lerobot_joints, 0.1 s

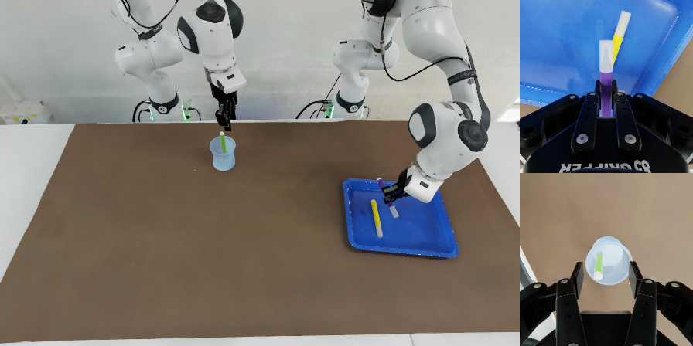R joints 22 -21 17 -134 9 119 -41, 347 -101 204, 4 6 -100, 97 -25 2, 53. L joints -9 15 5 -107 -9 113 -8, 580 389 98, -15 -12 -98, 21 -97 8, 15. Camera 1050 -31 878, -59 2 -80, 3 100 1
{"right_j1.pos": 22.0, "right_j2.pos": -20.6, "right_j3.pos": 16.8, "right_j4.pos": -134.2, "right_j5.pos": 8.6, "right_j6.pos": 119.4, "right_j7.pos": -40.7, "right_grip.pos": 60, "left_j1.pos": -8.5, "left_j2.pos": 14.6, "left_j3.pos": 4.6, "left_j4.pos": -106.8, "left_j5.pos": -8.5, "left_j6.pos": 113.4, "left_j7.pos": -8.2, "left_grip.pos": 17}

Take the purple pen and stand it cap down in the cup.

{"right_j1.pos": 23.1, "right_j2.pos": -17.4, "right_j3.pos": 15.4, "right_j4.pos": -132.4, "right_j5.pos": 15.8, "right_j6.pos": 126.6, "right_j7.pos": -44.3, "right_grip.pos": 68, "left_j1.pos": -8.5, "left_j2.pos": 13.2, "left_j3.pos": 4.3, "left_j4.pos": -104.7, "left_j5.pos": -15.9, "left_j6.pos": 105.2, "left_j7.pos": -19.0, "left_grip.pos": 0}
